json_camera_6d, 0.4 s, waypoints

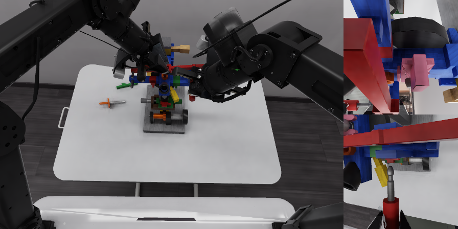R 52 -52 529, -39 17 90, 91 22 35, 14. L -15 -118 558, 59 39 71, 2 -89 47, 21. Camera 700, 3 -48 -88
{"right": {"position": [0.052, -0.052, 0.529], "rotation": [0.141, -0.960, 0.243, 0.909, 0.222, 0.352], "gripper": 0.014}, "left": {"position": [-0.015, -0.118, 0.558], "rotation": [-0.807, 0.260, 0.530, 0.020, -0.885, 0.465], "gripper": 0.021}}

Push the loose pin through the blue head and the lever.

{"right": {"position": [0.052, -0.052, 0.529], "rotation": [0.141, -0.960, 0.242, 0.909, 0.222, 0.353], "gripper": 0.000}, "left": {"position": [-0.019, -0.111, 0.565], "rotation": [-0.830, 0.252, 0.497, 0.020, -0.877, 0.479], "gripper": 0.000}}
